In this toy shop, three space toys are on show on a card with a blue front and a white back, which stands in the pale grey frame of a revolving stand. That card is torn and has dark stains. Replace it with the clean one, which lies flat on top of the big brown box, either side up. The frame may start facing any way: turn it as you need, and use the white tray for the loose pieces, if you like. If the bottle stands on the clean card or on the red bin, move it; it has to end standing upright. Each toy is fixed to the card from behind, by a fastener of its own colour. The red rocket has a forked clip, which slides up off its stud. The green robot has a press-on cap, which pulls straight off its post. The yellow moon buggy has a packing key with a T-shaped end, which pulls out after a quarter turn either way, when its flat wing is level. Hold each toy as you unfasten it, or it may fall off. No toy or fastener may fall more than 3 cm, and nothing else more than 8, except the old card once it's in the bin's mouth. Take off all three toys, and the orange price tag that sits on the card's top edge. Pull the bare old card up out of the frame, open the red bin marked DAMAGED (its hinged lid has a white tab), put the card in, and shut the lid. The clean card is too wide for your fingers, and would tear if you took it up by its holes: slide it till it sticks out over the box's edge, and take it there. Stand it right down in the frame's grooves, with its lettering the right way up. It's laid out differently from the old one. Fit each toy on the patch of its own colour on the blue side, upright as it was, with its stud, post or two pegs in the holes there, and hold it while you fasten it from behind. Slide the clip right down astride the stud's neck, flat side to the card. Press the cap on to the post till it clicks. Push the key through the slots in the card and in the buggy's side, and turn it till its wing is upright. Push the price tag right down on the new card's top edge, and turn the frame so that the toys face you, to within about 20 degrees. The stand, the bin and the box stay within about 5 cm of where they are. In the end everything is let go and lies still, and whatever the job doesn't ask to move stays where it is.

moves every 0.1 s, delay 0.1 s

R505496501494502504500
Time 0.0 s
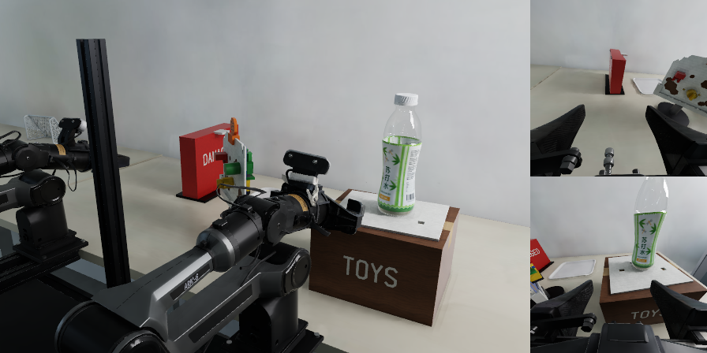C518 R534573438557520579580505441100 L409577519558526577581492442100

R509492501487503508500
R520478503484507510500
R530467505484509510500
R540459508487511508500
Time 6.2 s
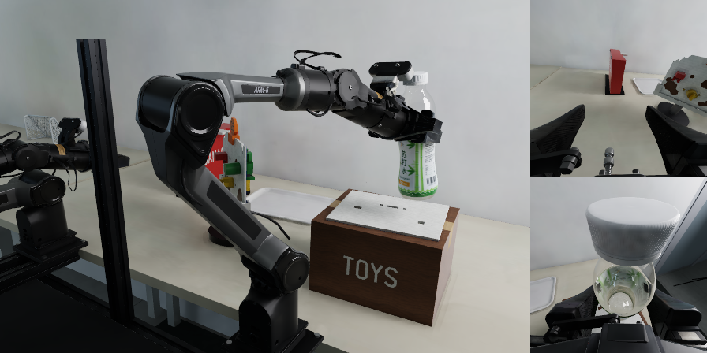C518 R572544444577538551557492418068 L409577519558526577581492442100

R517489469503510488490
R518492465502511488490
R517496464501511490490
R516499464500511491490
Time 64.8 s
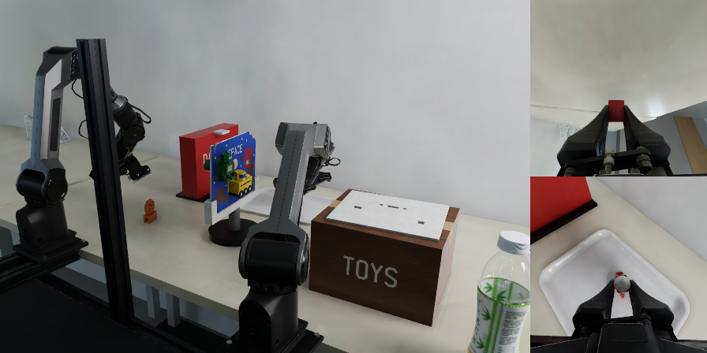C518 R523613555480576561595501531027 L382609561448581526461505408023

L494515506500508506490
L499516504500505503490
L501517503500503501490
L501516502
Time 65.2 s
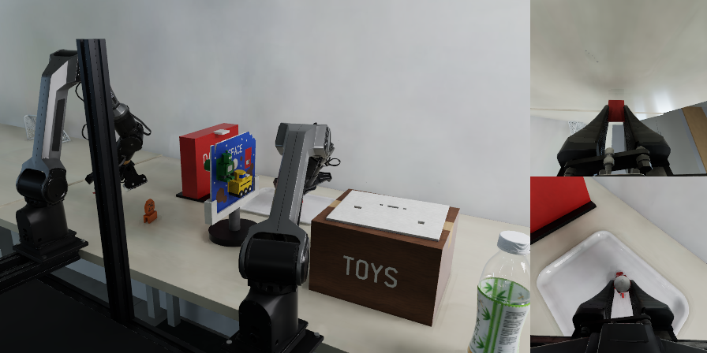C518 R524614556480576562595500530027 L379613563444577531453502412023

L501515501
L502515501
L502515501499503501490
L501513501
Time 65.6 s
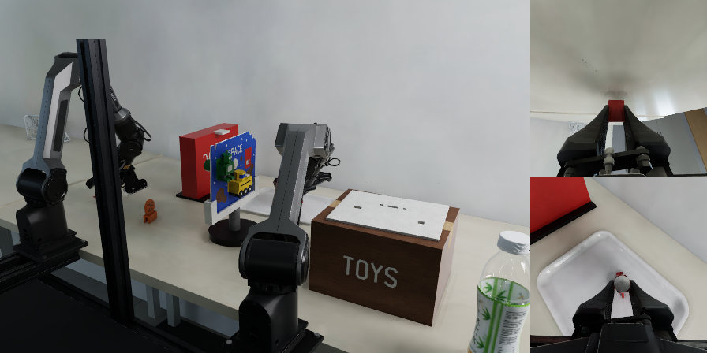C518 R524614556480576562595500530027 L379616563444576532452502412023

L501510500
L501508500
L502507500
L502506500
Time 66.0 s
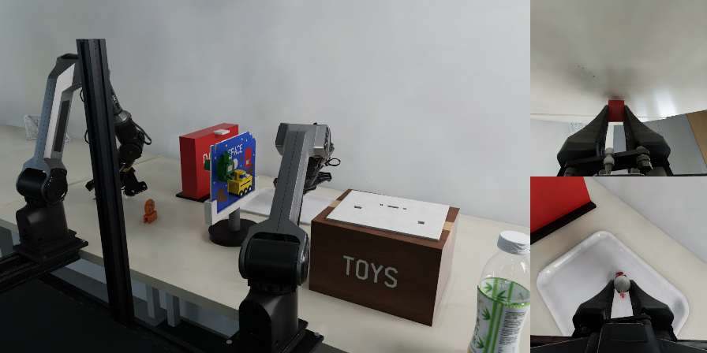C518 R524614556480576562595500530027 L378618563444576532452501413023

L501506500
L501506500
L501505500
L501503500
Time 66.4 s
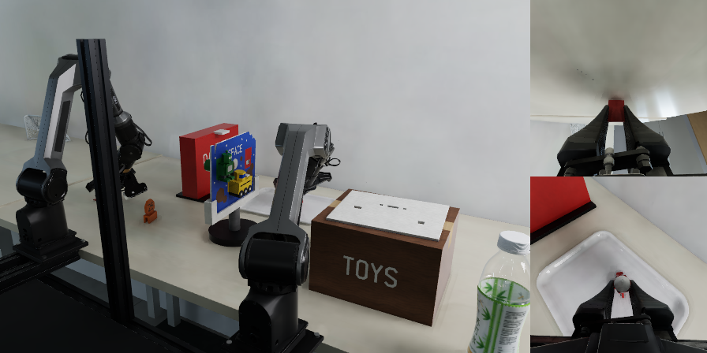C518 R524614556480576562595500530027 L379619563444576532451501413023

hold
hold
L501502499
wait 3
R500500500500500500539 L501500498500500500523
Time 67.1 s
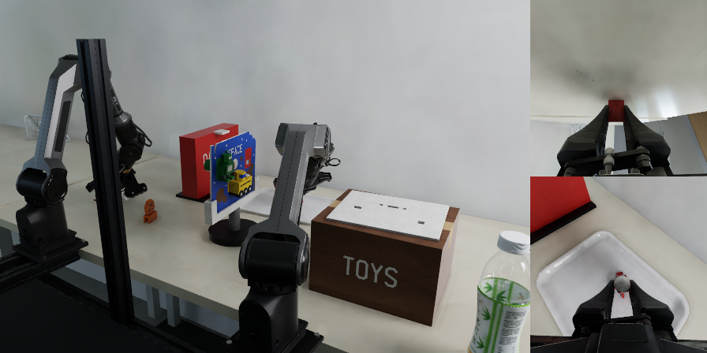C518 R524614556480576562595500530027 L379619564444576533451501413023

R500500500500500500539 L502499498500500500523
R500499500500500500526 L502498498500500500517
R501496501501500500507 L501496500
R504478492 L507479495
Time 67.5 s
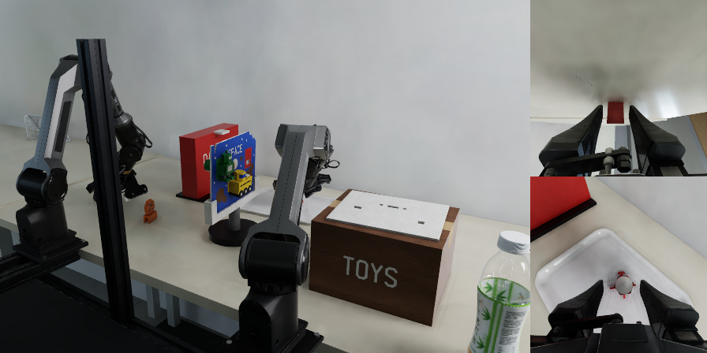C518 R523615556480576562595501530064 L379619563444576533450500413044

R507461482 L514463491
R505457472499498501500 L513462491501496496500
R507460465498497501500 L508468493501492494500
R507470461496496501500 L506476497502489491500
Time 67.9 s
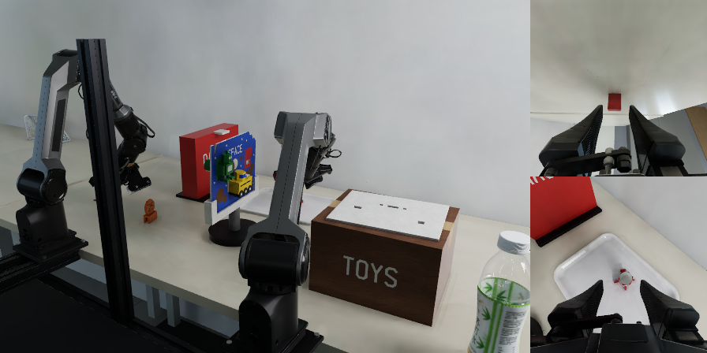C518 R523605551479576562595500532064 L383613560446578531451501413044

R504483470497497501500 L503482500502492494500
R502487469496498502500 L502482500502491493500
R500488464496498502500 L502481499502490491500
R500486456495498503500 L502480499502489489500
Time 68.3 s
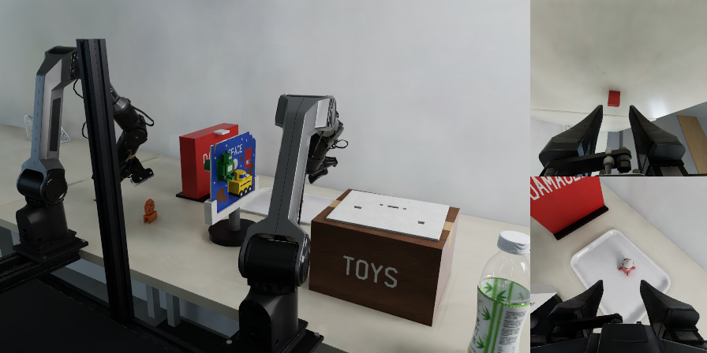C518 R524599541476578558594502535064 L385610559450582527459505409044

R501488467496498502500 L502482500502491492500
R500489466496499502500 L503482499502492492500
R498490462496499503500 L503481498502492490500
R497490455495499503500 L504479497502490488500
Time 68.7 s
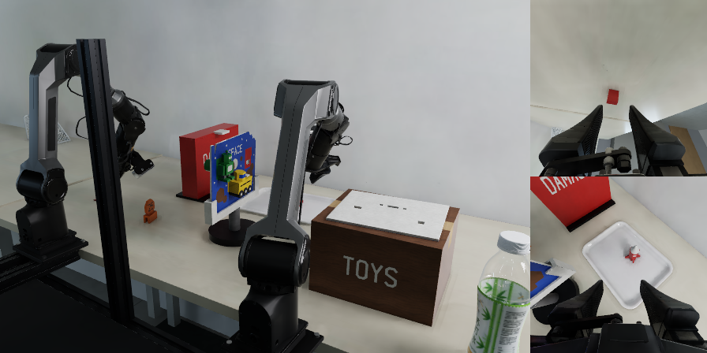C518 R524595530474580555593505537064 L387607557456587523469509406044

R499491466497499502500 L503482498502492491500
R497491466497499503500 L505482497502493490500
R495490462497499503500 L505480496502493489500
R494489456497499503500 L506478495502492488500
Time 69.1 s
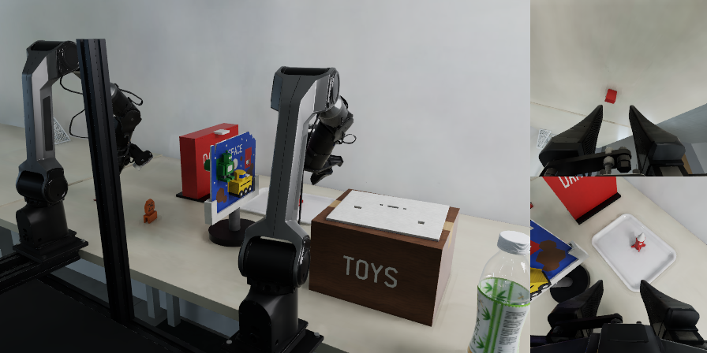C518 R524592518473581552593508537064 L388604556464591520478513403044

R495492465498499503500 L505482496502493490500
R494492465498499503500 L506481495502494490500
R493491462498499503500 L508480494502494488500
R491490456498499503500 L509478492502493487500
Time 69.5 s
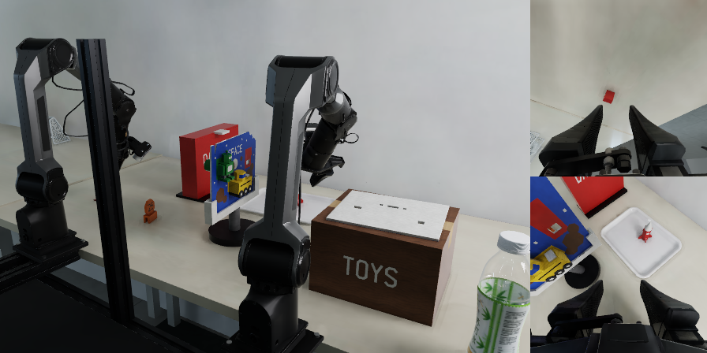C518 R522589507470581550592510538064 L390601554473594519486515402044

R493492466499499502500 L507482493502494489500
R490492467499498502500 L508482491501495489500
R488491464500498502500 L510481489501496488500
R485490458500498503500 L512479485501495486500
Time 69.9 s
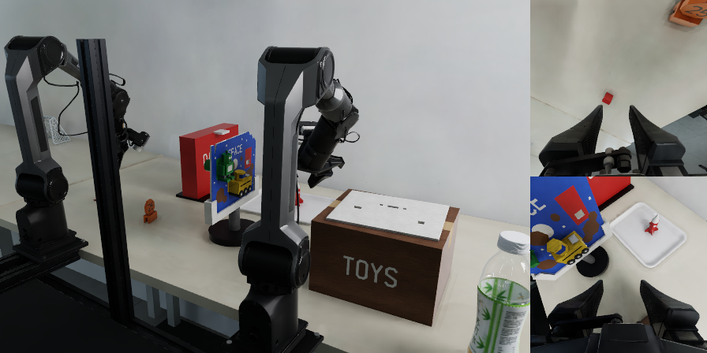C518 R519585495469581549591511539064 L393597552484597519495518402044

R488492467500498503500 L509483487501496489500
R484491469501497502500 L511484486501497488500
R480489468503495501500 L514482484501498487500
R475487464504493501500 L517480481502498485500
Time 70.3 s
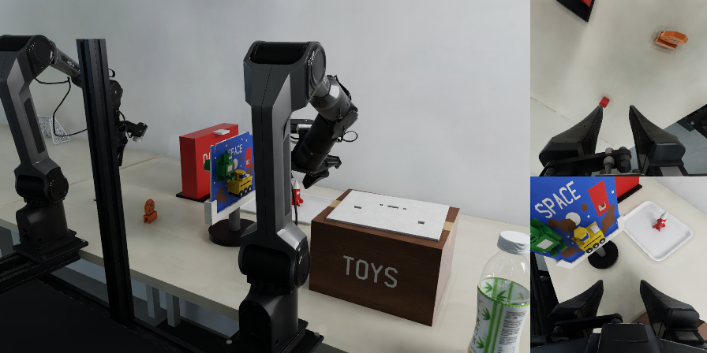C518 R515582485467580550590511542064 L397593548496598519501520402044

R481491472503495502500 L513483485502499489500
R476489479503491501500 L517482481501500487500
R469487483504487501500 L523479477502501484500
R468487485504486501500 L523480477502502484500
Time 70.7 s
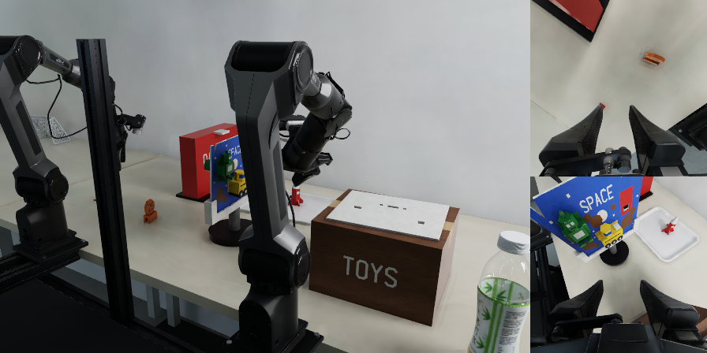C518 R509578477464578551587508549064 L402589543509597521506521402044

R467488492504485501500 L527480476502504484500
R468489499503484501500 L530479474501506484500
R470490503503484501500 L530479474501507485500
R472488510503483501500 L532480472501508485500
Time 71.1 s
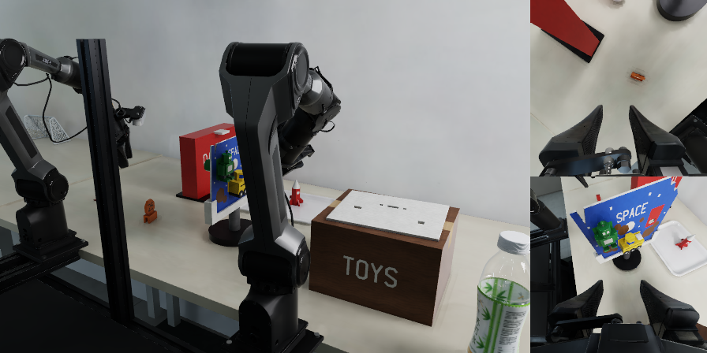C518 R499574475456576548577505563064 L410584535525594522506521402044

R472490515503483502500 L534481471500510485500
R473491517502483502500 L534481471500511486500
R475492518503483502500 L535481471499512486500
R476492520503483503500 L536481471498513487500
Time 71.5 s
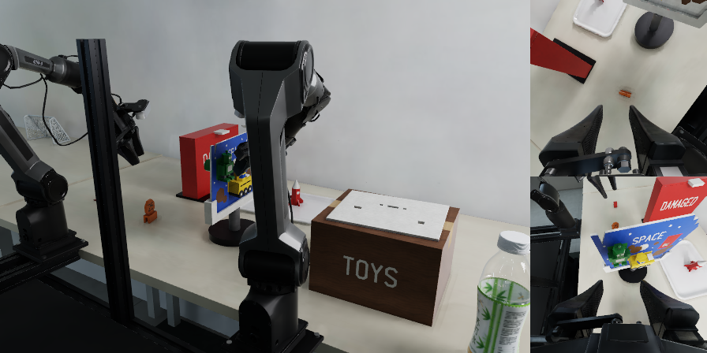C518 R491570481447574542564502577064 L421580527541590518500520402044

R478493520503484503500 L535482471498513488500
R485495512501489502500 L536483471497513489500
R491498504500494502500 L537482471496514489500
R495499499499497502500 L536482473496514489500
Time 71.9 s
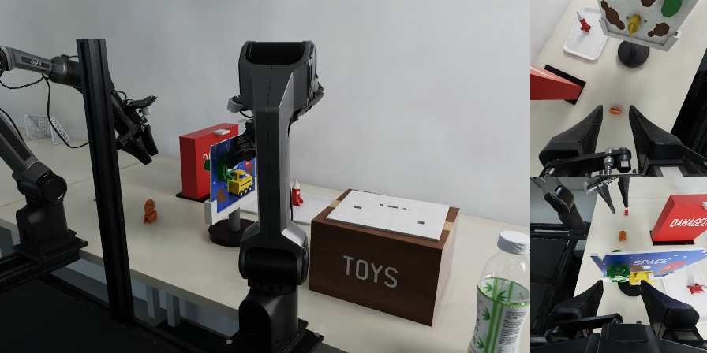C518 R485568487441572537552500585064 L432577519552585508489517402044

R497500498 L537482474495514490500
R497500498 L539482474495514491500
R497500498 L539483474494514491500
R498499499 L539483474494514491500
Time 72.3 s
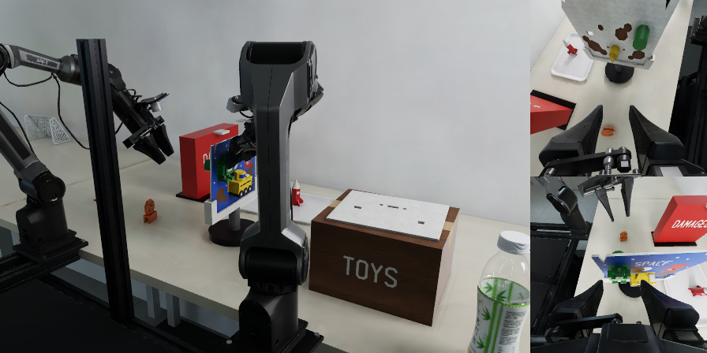C518 R485568487439571536551500586064 L444574510559580495476512404044

L539483474494514491500
L537483476494512492500
L530485481495510493500
L525486484495507494500
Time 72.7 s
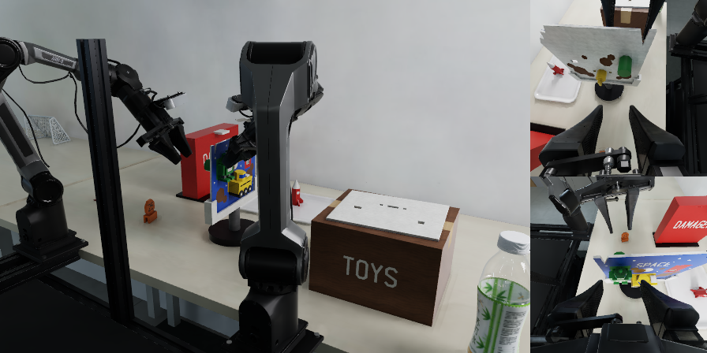C518 R484568486439571535550501586064 L455572503562576482464507407044

L521486486495506494500
L519486487495505494500
L517487489496505494500
L514487490496504494500
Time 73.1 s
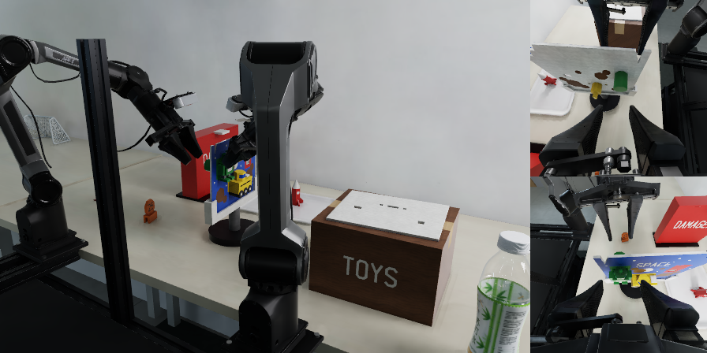C518 R484568486439571535550501586064 L460572500564573475461503408044

L513487491497504495500
L512487491497504495500
L511487492497504495500
L511487492497504495500
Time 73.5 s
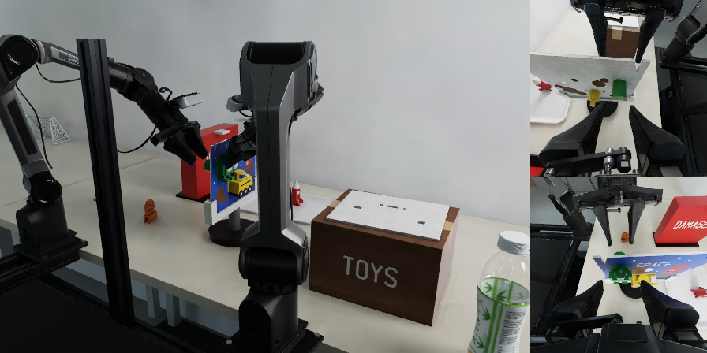C518 R484568486439571535550501586064 L464572497565570471459500409044

L509487492498504495500
L507488494499503496500
L505488495500503496500
L504488496500502496500
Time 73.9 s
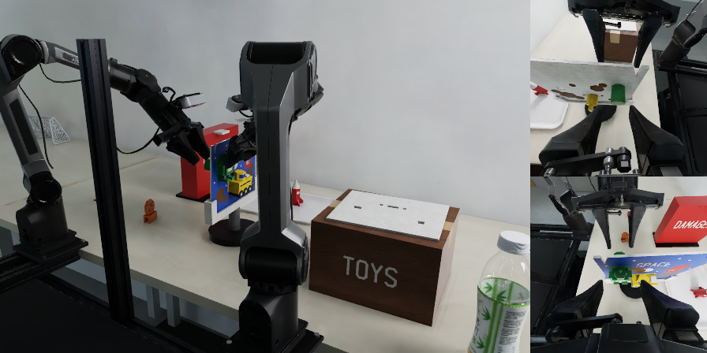C518 R484568486439571535550501586064 L466571496565569468457499410044

L503488497500502496500
L503488497500502496500
L502490497500502497500
L501493498
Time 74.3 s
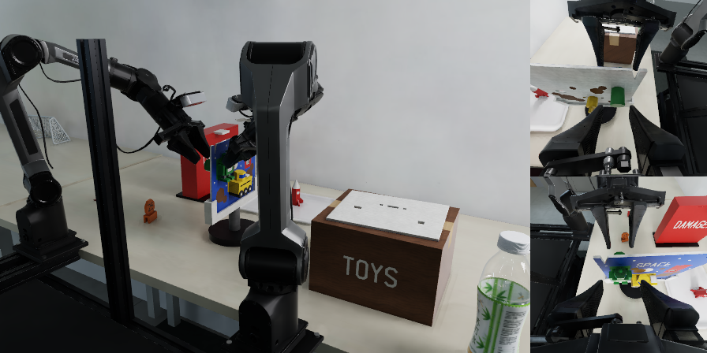C518 R484568486439571535550501586064 L467570496566568467456499410044

L500495499
L500497500
L500498500
hold
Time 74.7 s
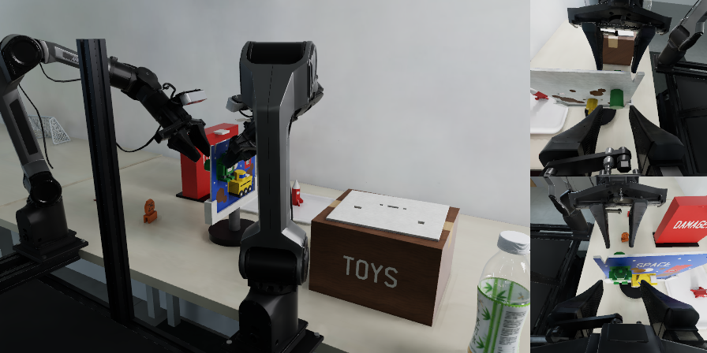C518 R484568486439571535550501586064 L467569495566567467455499411044

hold
hold
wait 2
R496506502500498500500 L505504497
R492511503500496500500 L509507495
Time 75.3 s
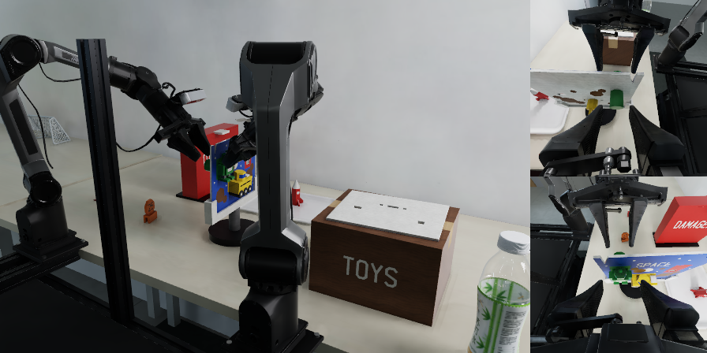C518 R484568486438571535550501587064 L467569495566567467455500411044

R492510503500495500500 L510507495
R493509504501497499500 L510510498
R494508505 L510513499
R495507506 L509514500
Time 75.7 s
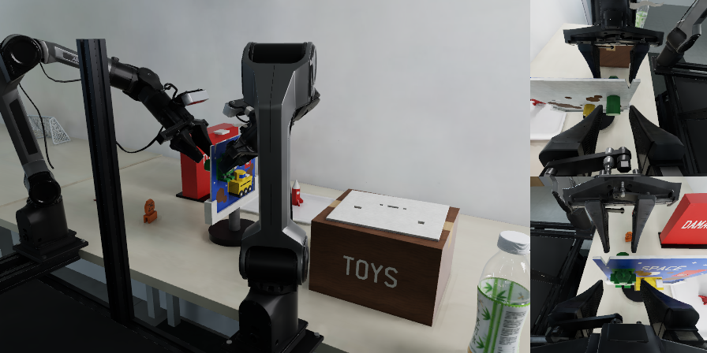C518 R481571487436571530546503589064 L469569493567566466454500411044

R496508506 L508514499
R496509505 L507514499
R496510504 L507514499
R496510503 L506515499
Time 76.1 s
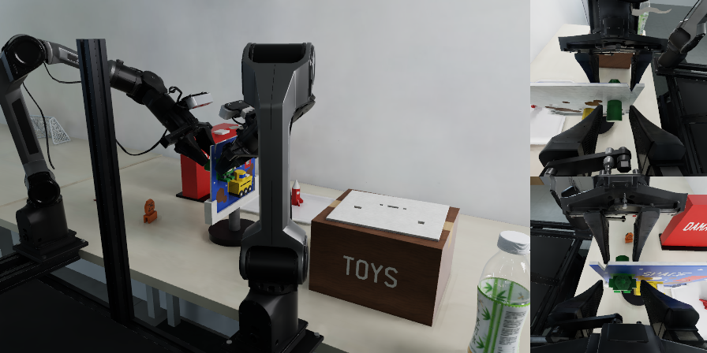C518 R479573488437571531545502589064 L472571492567566466454501411044

R498508502 L504513500
R499506501 L502511501
R500505500 L500510501
R501504500 L500510501
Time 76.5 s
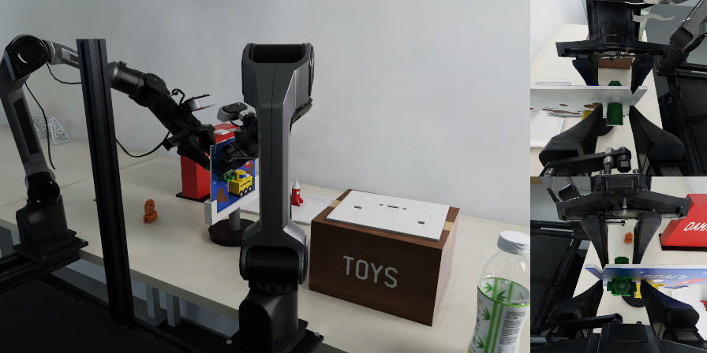C518 R478574489437571531546501589064 L473572491567566466454501411044

R501504500 L500510501
R501504500 L500509501
R501504500 L499506501
R501502500 L499503500
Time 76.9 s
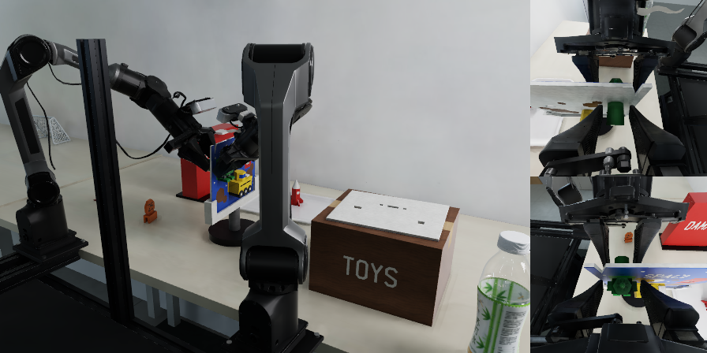C518 R478575489437571531546501589064 L473574492567567466455500411044

hold
hold
R500500500500500500460 L500500500500500500460
R500500500500500500460 L500500500500500500460
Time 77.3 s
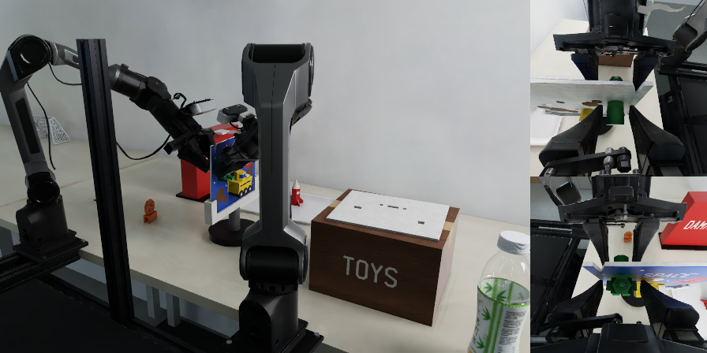C518 R479575489437571532546501589057 L473574492566567466455500411037

R500500500500500500460 L500500500500500500471
R500500500500500500460 L500500500500500500476
R500500500500500500460 L500500500500500500476
R500500500500500500460 L500500500500500500476
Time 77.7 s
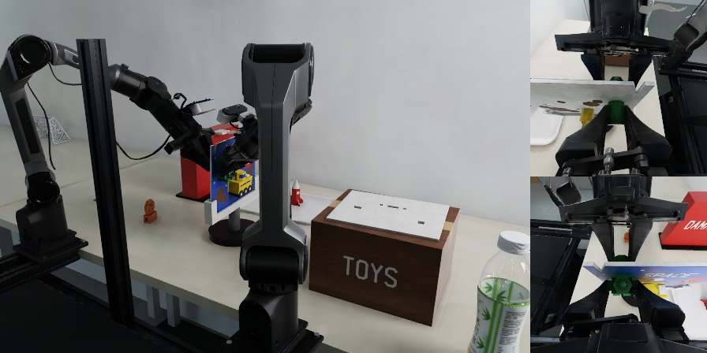C518 R479575489437571532546501589044 L473574492567567467455500411026

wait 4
R502499499 L498499501
R504499498 L497499502
R505499497 L495500503
R505499496 L494500503
R507499495 L492499503
R509499494 L490500505
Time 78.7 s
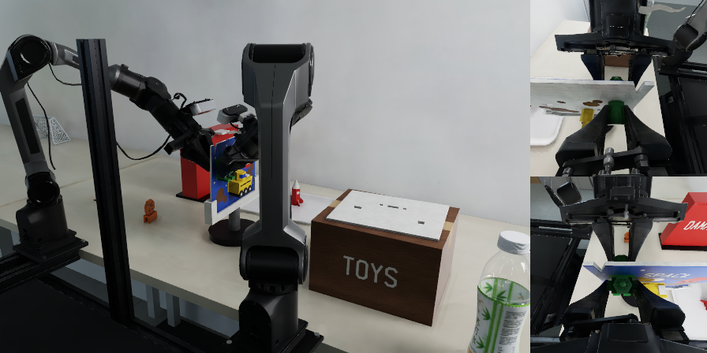C518 R479575489437571532546501589044 L473574492567566467455500411026

R512500492 L487500506
R514499491 L486500506
R512499491 L486498505
R510498491 L487496504
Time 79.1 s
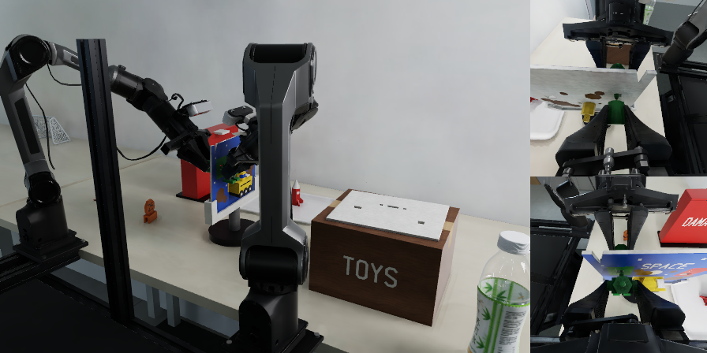C518 R482576488437571532547501588044 L470575494567567467456499410025

R509498492 L489495502
R509498492 L490496502
R509498491 L489496502
R509497491 L489496502
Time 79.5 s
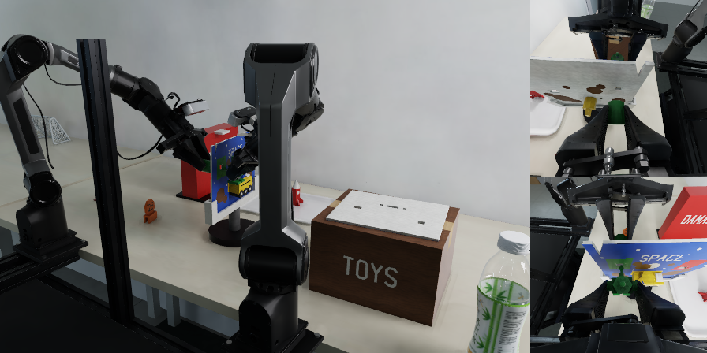C518 R485576487437571533547501588044 L468575495567567467457499410025

R505497492 L491496501
R503497493 L494496500
R501497494 L495496499
R500496495 L496496499
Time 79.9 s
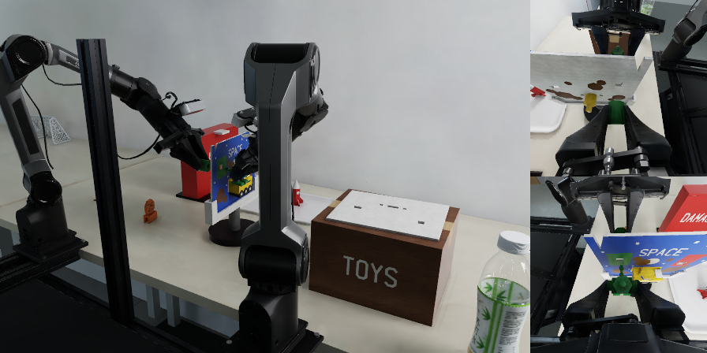C518 R486576486437571533547501588044 L466575496567567467456499410025

R500496495 L496496499
R500496495 L496496499
R500497496 L497497499
R501498498 L498498499
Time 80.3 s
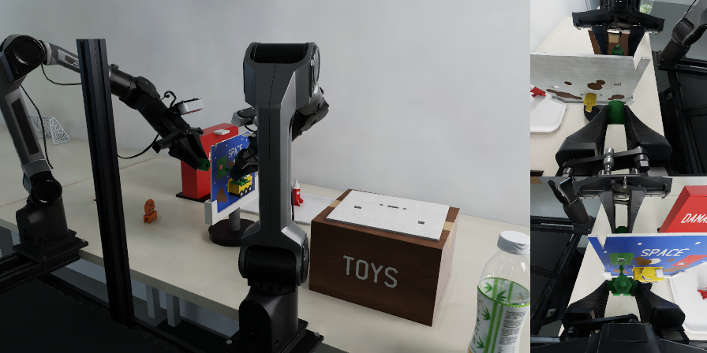C518 R486576485437571532546501589044 L466574496567567467456500410025

hold
hold
hold
hold
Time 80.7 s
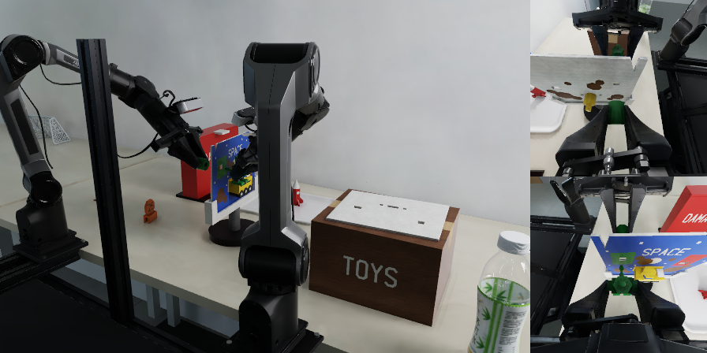C518 R486575484437571531546501589044 L465574496567567467455500411025

R506489493504504499490 L500501500506499502490
R513478485508508497490 L500501501511498503490
R516474481509509497490 L501502502514496503490
R525484496505511497490 L501503504515494502490
R533496510501512499490 L501505505516493501490
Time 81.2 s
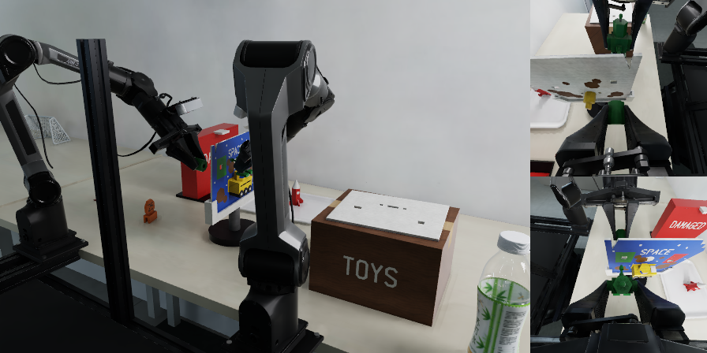C518 R489569480440570540550494586044 L464574495564571472454507411025

R536503518499513500490 L501506505516494501490
R534509526497510500490 L500507505516494500490
R531516531496508501490 L500509504516494499490
R530520535495507501490 L499509504516494497490
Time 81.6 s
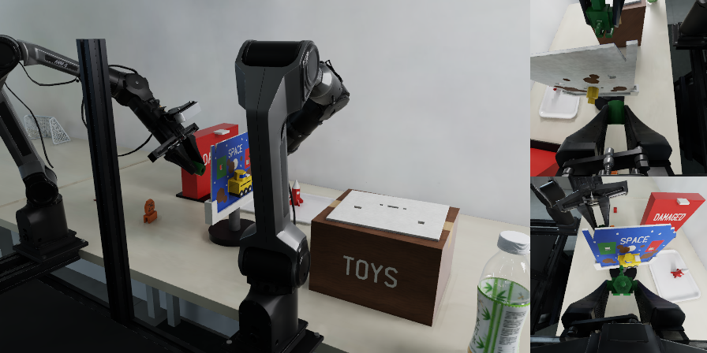C518 R500569485446570546560494580044 L463577495563577490458523412025

R522515526497506501490 L501505504511496497490
R520516527497505500490 L500507503511497495490
R521519530497504500490 L499511501513498494490
R524523535497504501490 L497515500515498493490
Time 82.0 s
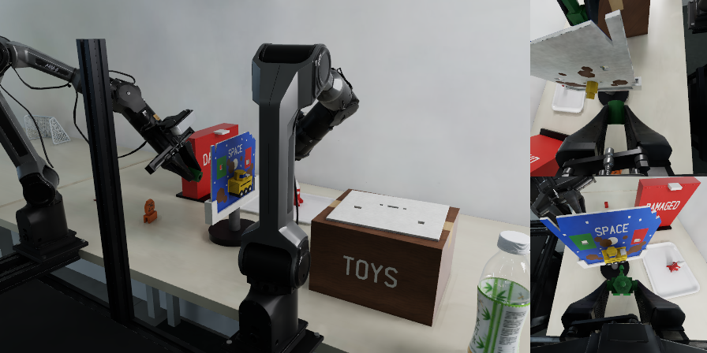C518 R507574493447572545563498577044 L461581495564577502460535415025

R519518527498504500490 L500509501511498493490
R518518527498504500490 L499510500508500492490
R519520531498504500490 L498513497507501490490
R521524535498504500490 L495519496508502490490
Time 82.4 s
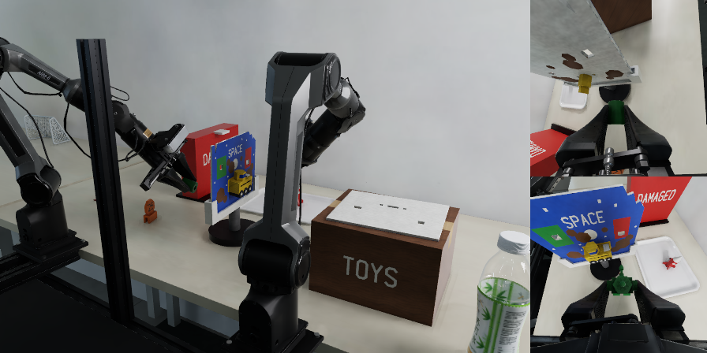C518 R512580501447572544565502576044 L458588495566574511461546420025

R517519526499503500490 L498512498506502491490
R517520526500503499490 L498513498501501492490
R518522530500503499490 L497517496497502492490
R520526535500503498490 L494524493493503493490
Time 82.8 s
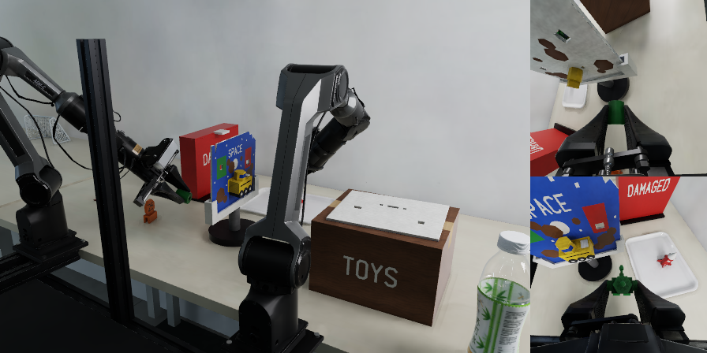C518 R517587510447573543566504575044 L455594494571569514464553424025

R516520527500503498490 L497518491494504495490
R515521526500503498490 L499515491490502495490
R515523529501503498490 L499515493487500496490
R517527535501503498490 L497519492483498497490
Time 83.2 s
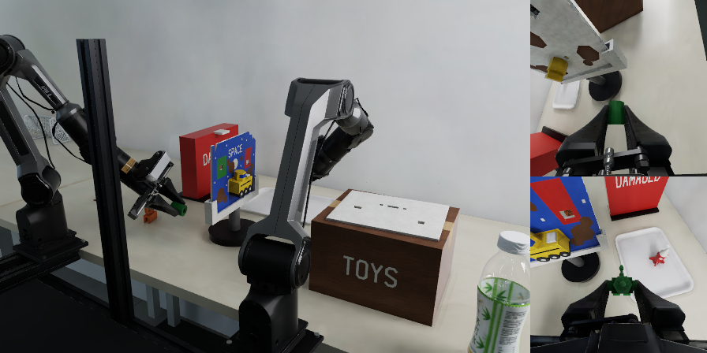C518 R522594518448574544567503574044 L452602493573567509464550421025

R512522526501503499490 L499514491487500497490
R511523525501503499490 L500510492487499497490
R511526528501503498490 L501509494486498497490
R514530533501504497490 L500511494483497498490
